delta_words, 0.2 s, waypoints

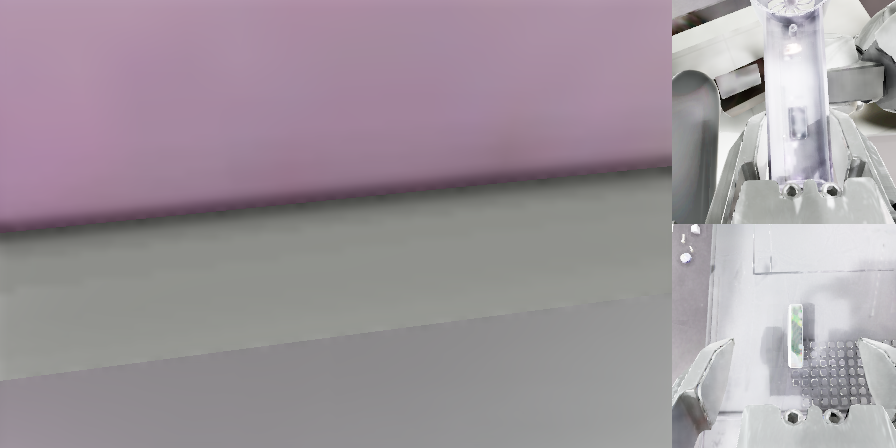R -52 337 402, 70 71 13, 17 1 -99, 82. L 75 362 706, -13 64 -76, -99 0 17, 38. Camera 394, 0 54 84, 100 0 0

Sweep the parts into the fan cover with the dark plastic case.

R right 4 down 9 away 1 close 15 L right 4 down 10 near 1 tipaway 1 close 38
